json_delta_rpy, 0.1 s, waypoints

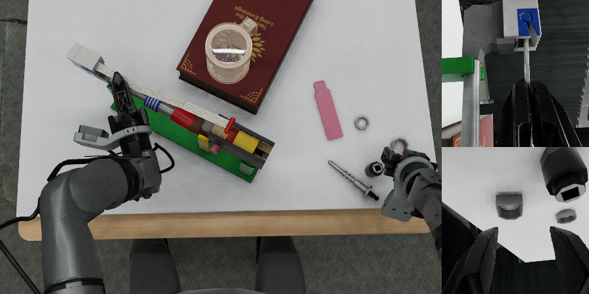R 262 -342 55, 48 -10 -87, 28 96 4, 45. L 395 149 155, 97 24 2, -1 -4 100, 2. Camera 125 -11 952, 18 -1 -98, -4 -100 0

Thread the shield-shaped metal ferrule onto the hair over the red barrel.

{"right": {"position": {"x": -7.5, "y": -10.3, "z": -6.0}, "rotation": {"roll": -1.9, "pitch": 0.7, "yaw": -0.1}, "grip": 0.54}, "left": {"position": {"x": -0.5, "y": 0.8, "z": -0.1}, "rotation": {"roll": 0.2, "pitch": 0.2, "yaw": 0.0}, "grip": 0.00}}
